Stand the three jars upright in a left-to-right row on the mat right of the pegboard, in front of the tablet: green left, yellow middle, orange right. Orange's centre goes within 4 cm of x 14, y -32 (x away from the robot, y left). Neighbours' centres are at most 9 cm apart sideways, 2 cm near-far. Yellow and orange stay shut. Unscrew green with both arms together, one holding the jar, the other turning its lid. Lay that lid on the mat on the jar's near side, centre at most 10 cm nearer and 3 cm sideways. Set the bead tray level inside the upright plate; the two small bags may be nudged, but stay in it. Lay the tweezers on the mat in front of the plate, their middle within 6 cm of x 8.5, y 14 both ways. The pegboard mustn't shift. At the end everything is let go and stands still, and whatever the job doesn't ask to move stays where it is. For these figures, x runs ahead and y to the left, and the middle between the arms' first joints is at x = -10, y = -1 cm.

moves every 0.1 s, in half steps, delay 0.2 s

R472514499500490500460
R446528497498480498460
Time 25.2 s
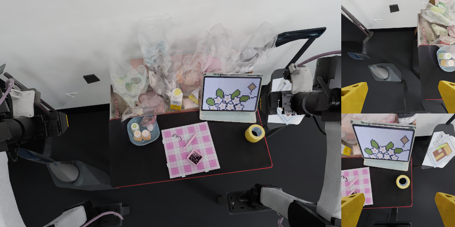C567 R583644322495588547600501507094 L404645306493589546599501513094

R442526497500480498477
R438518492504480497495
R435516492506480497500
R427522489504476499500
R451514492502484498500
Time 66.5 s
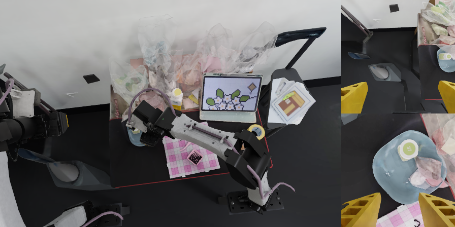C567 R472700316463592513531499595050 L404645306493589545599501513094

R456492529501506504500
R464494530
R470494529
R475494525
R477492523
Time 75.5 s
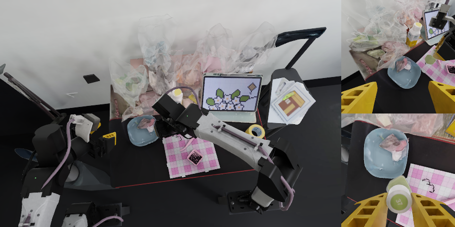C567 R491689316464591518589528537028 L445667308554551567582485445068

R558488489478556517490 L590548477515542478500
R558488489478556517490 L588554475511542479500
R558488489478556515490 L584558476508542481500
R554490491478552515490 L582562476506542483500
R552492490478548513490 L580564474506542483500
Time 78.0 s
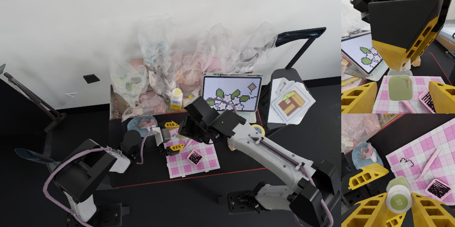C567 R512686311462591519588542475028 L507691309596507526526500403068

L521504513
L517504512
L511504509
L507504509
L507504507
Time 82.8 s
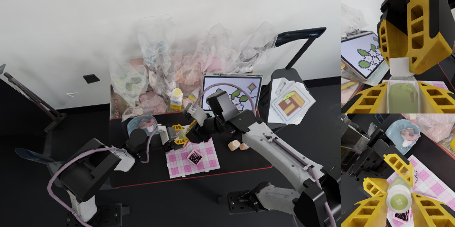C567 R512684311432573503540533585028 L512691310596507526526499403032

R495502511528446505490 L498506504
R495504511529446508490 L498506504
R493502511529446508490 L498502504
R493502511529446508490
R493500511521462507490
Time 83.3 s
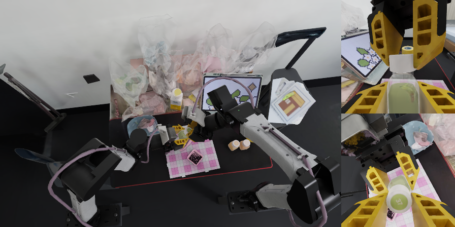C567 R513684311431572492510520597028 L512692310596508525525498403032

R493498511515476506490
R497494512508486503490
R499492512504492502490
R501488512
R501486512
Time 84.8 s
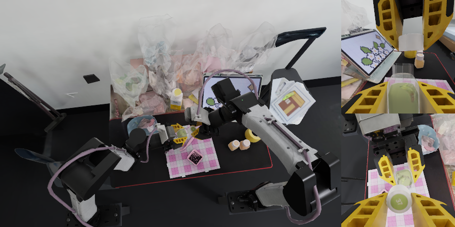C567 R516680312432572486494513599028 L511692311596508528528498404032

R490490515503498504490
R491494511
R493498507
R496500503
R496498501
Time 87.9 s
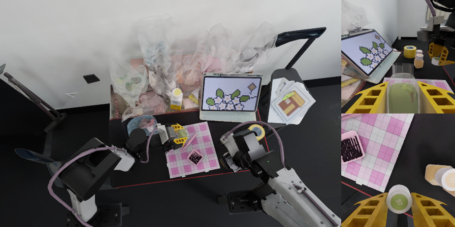C567 R553707292477594526584506554028 L511692311596508527528498404032

R518550486499506492490
R518548484497506490490
R518544484495506489490
R518542482495506489490
R518540484497504492490
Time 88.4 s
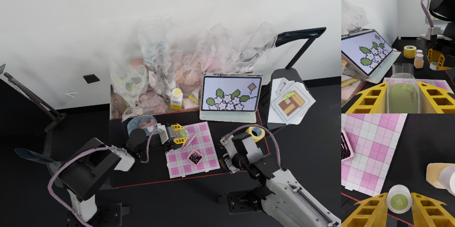C567 R554712293478594528586505551028 L511692311596508527528498404032

R518540482497504492490
R518540482495504491490
R518534482495504491490
R516528482497502492490
R516524484497502492490
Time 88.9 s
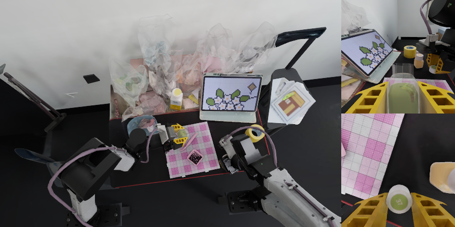C567 R554716292479594528586504551028 L511692311596508527528498404032

R516522484497502492490
R516522484497504492490
R516520484497502492490
R513516490499504494490
R509508495
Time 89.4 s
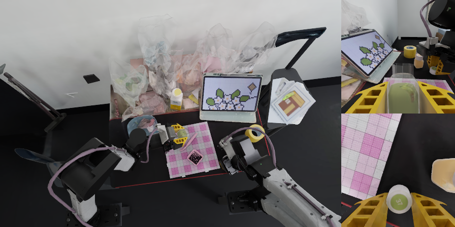C567 R555718291481595526586504551028 L511692311596508527528498404032

R504502499
hold
hold
hold
hold
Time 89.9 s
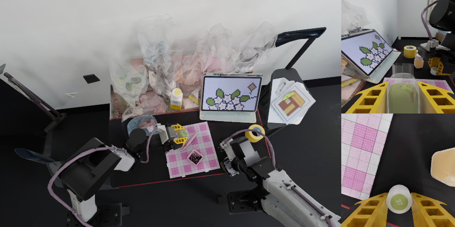C567 R556719290483595527587502549028 L511692311596508527528498404032

R498500498500498500517
R498500498500498500517
R500502498500500500512
hold
hold
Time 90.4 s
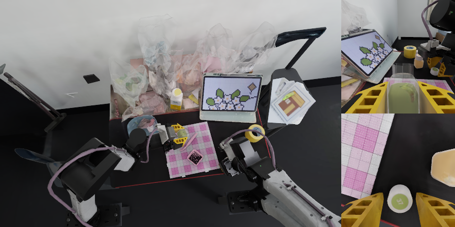C567 R556719290482595527587502550043 L511692311596508527528498404032

hold
R500496502
R500494502
R498492504504500502500
R497488506506500503500
R497484506508500503500
R498484504508500503500
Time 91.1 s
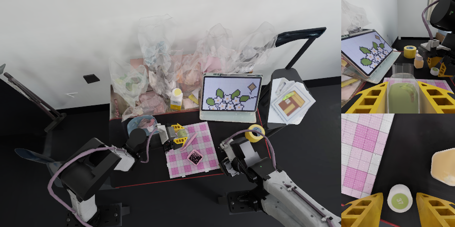C567 R556718291482594529587502550043 L511692311596508527528498404032

R497478506509500505500
R497474508511500505500
R497454506503498508500
R498434504493494509500
R469402524484488514500
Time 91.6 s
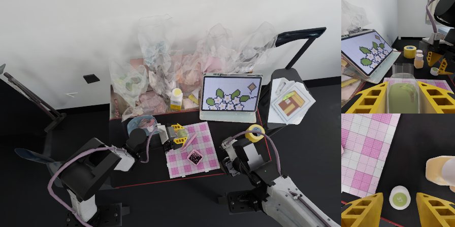C567 R556715291479592534587501550043 L511692311596508527528498404032

R438380549481482522500
R410390559473480525500
R398402562469480526500
R387406563468480528500
R379404562468480530500
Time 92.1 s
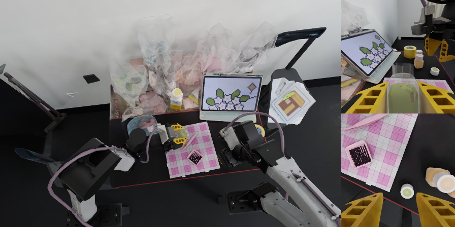C567 R548698297473595513584517552043 L511692311596508527528498404032

R382414556470482531500
R389422553472484529500
R402436540481490522500
R413448536492494517500
R422462527496498514500
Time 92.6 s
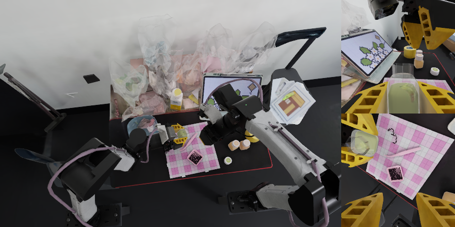C567 R528684309461592490575537555043 L511692311596508527528498404032

R431476522497500510500
R450486516495502507500
R460498511497502506500
R464504512499502506500
R469506510499500506500
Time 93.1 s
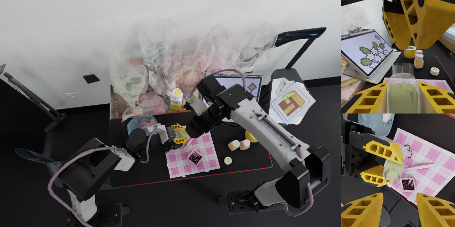C567 R518681311459591488573540555043 L511692311596508527528498404032

R475512505
R479516503
R482520500
R486524496494500501500
R489528495492500501500
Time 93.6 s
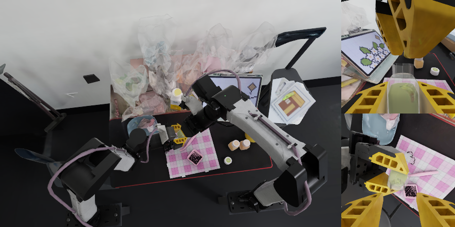C567 R514682313457590491573541556043 L511692311596508527528498404032

R487528494492500501500
R489522495492498499500
R491516495492498499500
R492512497494498501500
R494510499
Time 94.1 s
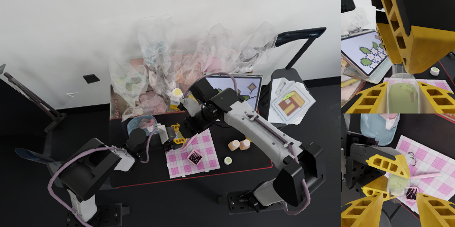C567 R512685312457590490573541555043 L511692311596508527528498404032

R494510499
R494510499
R494508499
R496504500
hold
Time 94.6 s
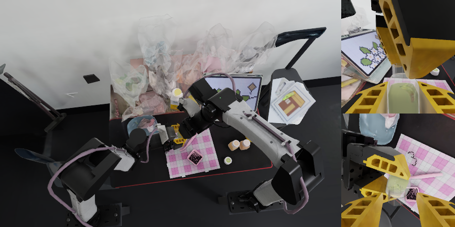C567 R512686312457590489573542554043 L511692311596508527528498404032

hold
hold
hold
hold
R500500500500500498469
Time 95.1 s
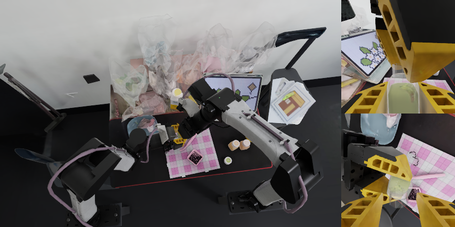C567 R512686312456589488572543554043 L511692311596508527528498404033

R500500500500500500469
R500500502500500500485
R502500502502500498492
R500500500502500498492
R500500502502500498492
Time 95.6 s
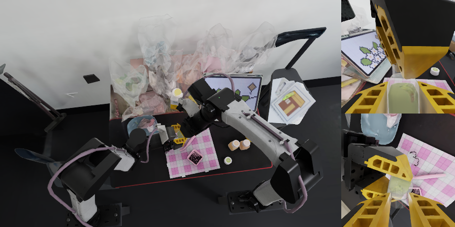C567 R511686312456589487572543554022 L511692311596508527528498404033

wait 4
L500500500500500500537
L500500500500500500537
L500500500500500500522
R498496498
R496496498
R496496498
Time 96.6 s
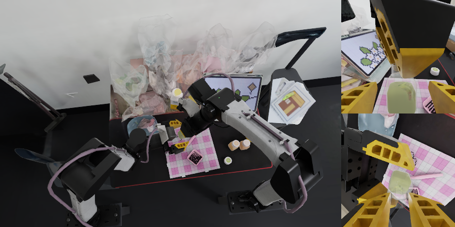C567 R512686312458590489573541554022 L511692311596508527528498404068

R498496498
R498496498
R498496500
hold
R528498503 L473502491
R558502507500496498490 L444502479
R562502506 L443508475
R573508497507484489490 L452518478491496511500
R578510486516472482490 L467524476483492520500
R591514479521462474490 L474518479480486528500
R599516480526460469490 L479512487482482532500
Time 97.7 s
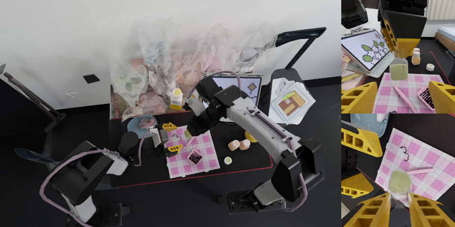C567 R519688313460591486572540557022 L504692307596511527528497404068

R603518483526458467490 L484510496484478534500
R605520481527458465490 L488512501486478534500
R605522483525456465490 L491506507488476535500
R603524481525456463490 L496498516490476533500
R595540484523460465490 L498494518492476533500
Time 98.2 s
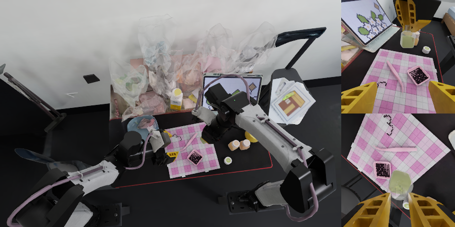C567 R534692309479597490560521577022 L500696301587540529537486408068

R589554485520464466490 L498496518490476533500
R567566494515476476490 L496498518490476531500
R551564494508486483490 L498496518493478525500
R537554495503494488490 L498496518494480519500
R531546494501498492490 L498496516494482515500
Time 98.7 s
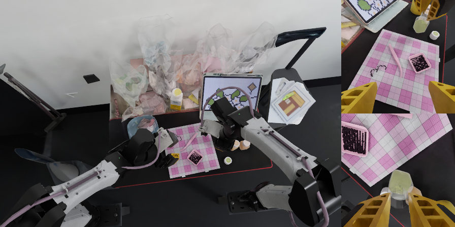C567 R547702306496600499544503590022 L499697299571564530549486414068

R527532495499500492490 L498496516497486508500
R525520493497500492490 L501502512492484515500
R521514495499502494490 L499508506485480526500
R521512495499502494490 L503508504482478532500
R521510493499502494490 L503514508480474534500
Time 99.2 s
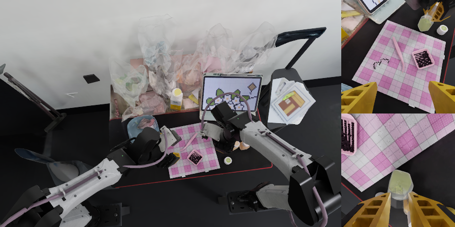C567 R548708306497600501542501591022 L498697298559575530557488419068

R521510493499502494490 L499522508479472538500
R517506496 L497522508479472538500
R510502499 L499522508481472538500
R506500501 L499522506481472538500
L501522506484474534500
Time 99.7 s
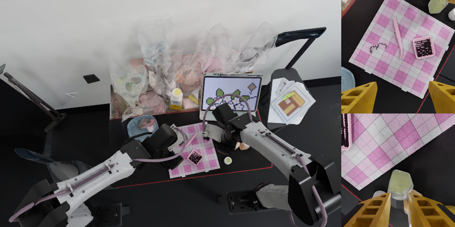C567 R550709305499600500543501591022 L499698295538590521566490426068

L501522506486476533500
L501518510493480521500
R498496502 L501518512499486512500
L497516512499490508500
L495516509499492508500
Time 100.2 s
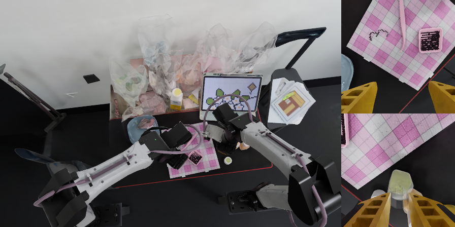C567 R551709305500600500542500591022 L499699294519597514575495434068

L495516509499494508500
L495518509499494508500
L495516507499494508500
L497508506501496506500
L500502504
